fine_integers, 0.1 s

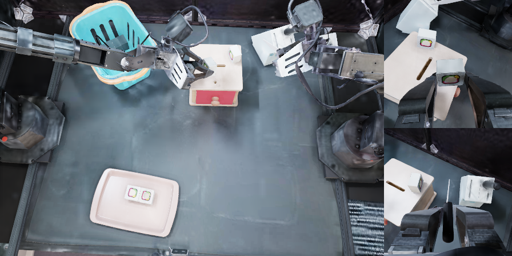R 177 -228 205, 63 33 -70, 49 -87 4, 12. L 140 -39 173, 28 -84 -47, -86 -44 27, 36. Camera -283 -21 827, 36 1 -93, 6 -100 1
17661,-22766,20521,-26610,-7264,-11288,1199,14024,-3855,17345,19671,-9965,9450,3551

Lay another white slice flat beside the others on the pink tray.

18067,-26969,21341,-27830,-6851,-8678,0,8625,-1691,16636,20561,-8863,6437,0
